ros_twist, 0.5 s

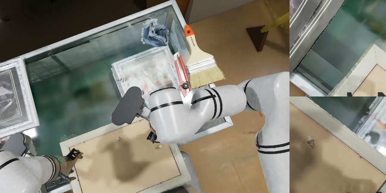R 267 -48 55, -5 2 -100, 62 -78 -4, 43. L 261 223 54, -4 0 -100, 62 -79 -3, 44. Camera 248 1 755, 18 -7 -98, -36 -93 0

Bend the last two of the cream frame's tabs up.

right_twist: {linear: {x: 0.048, y: 0.031, z: -0.002}, angular: {x: 0.03, y: 0.00, z: 0.68}}
right_gripper: {position: 0.044}
left_twist: {linear: {x: 0.051, y: -0.028, z: -0.002}, angular: {x: 0.02, y: 0.01, z: 0.68}}
left_gripper: {position: 0.044}
